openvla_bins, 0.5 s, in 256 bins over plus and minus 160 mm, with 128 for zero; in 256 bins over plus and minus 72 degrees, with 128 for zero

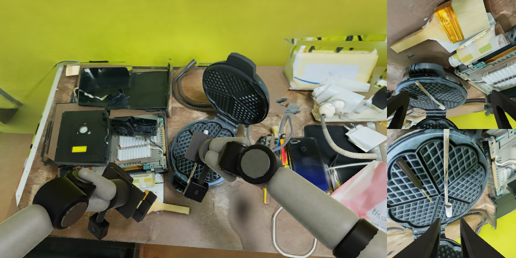R 26 57 678, -15 6 99, -91 -39 -11, 21. L -132 144 655, 31 10 95, -80 -51 32, 89. Camera 773, -9 -42 -90

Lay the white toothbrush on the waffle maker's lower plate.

done
